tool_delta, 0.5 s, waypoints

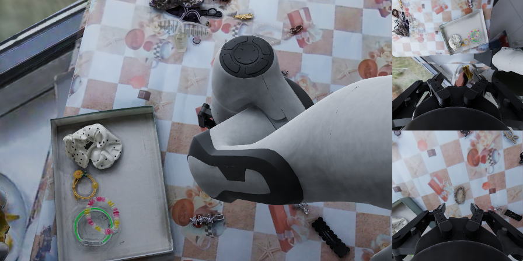R 72 875 300, 2 100 -1, 90 -3 -43, 68. L -334 624 300, -1 100 3, -18 2 -98, 85. Camera 952, 0 94 35, 100 0 0

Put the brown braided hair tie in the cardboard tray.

R514510557502498510502
